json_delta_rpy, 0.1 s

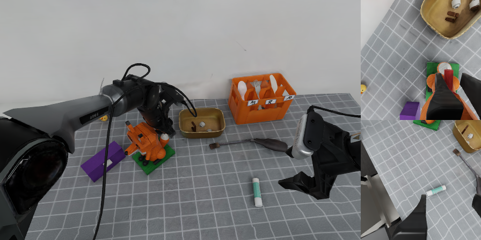R 212 -174 220, 23 44 -87, 88 -47 0, 69. L 415 113 123, 30 -9 -95, -73 -66 -17, 29. Camera 11 42 616, 66 2 -75, -1 -100 -3

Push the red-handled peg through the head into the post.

{"left": {"position": {"x": 0.2, "y": -0.4, "z": 2.7}, "grip": 0.31}}
